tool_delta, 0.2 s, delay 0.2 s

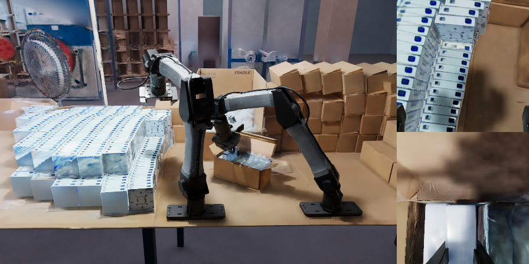R 132 549 1186, 29 86 41, 81 0 -58, 19. L -163 360 1241, -10 77 63, 99 0 16, 98. Camera 664, 0 37 93, 100 0 0

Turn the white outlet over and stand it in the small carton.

R496503505498496500481 L500500500500500500501
